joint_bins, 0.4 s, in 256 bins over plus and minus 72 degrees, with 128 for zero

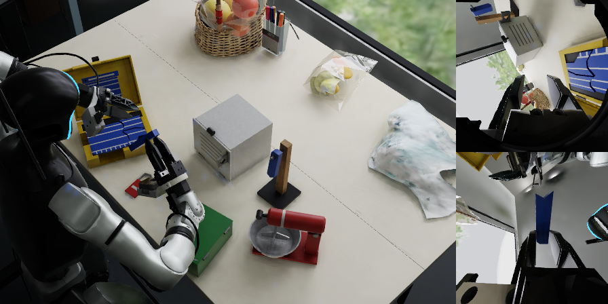R joints -38 -60 60 -9 -74 14 -67, 226 -35 220, 7 83 56, -87 -23 44, 20. L joints -86 110 -103 -44 19 5 1, 274 134 144, 71 -50 -51, -25 49 -83, 38. Camera -203 -794 1200, 42 49 -76, 77 -64 0

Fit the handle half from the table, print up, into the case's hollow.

128 128 128 128 128 128 128 25 125 128 132 139 163 105 155 116
